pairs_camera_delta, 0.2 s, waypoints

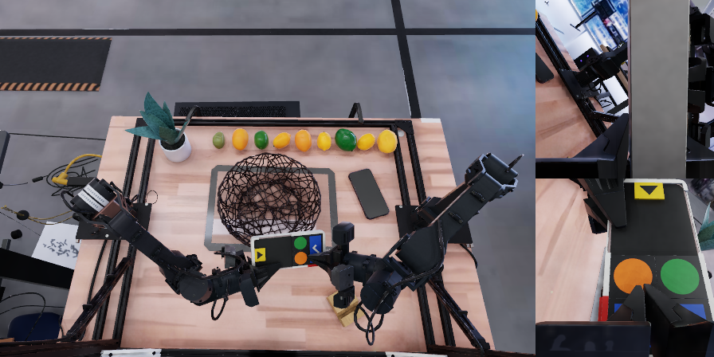R 105 182 756, -82 -5 57, -4 -99 -15, 0. L 18 203 770, 94 -31 12, 17 13 -98, 13. Camera 1038, 0 -41 -91

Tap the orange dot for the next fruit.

R: position x=-9 y=+3 z=-2 rotation rx=+0.0 ry=-0.1 rz=-0.2 | L: position x=+0 y=-1 z=+2 rotation rx=+0.5 ry=-0.2 rz=+0.2 grip=-13
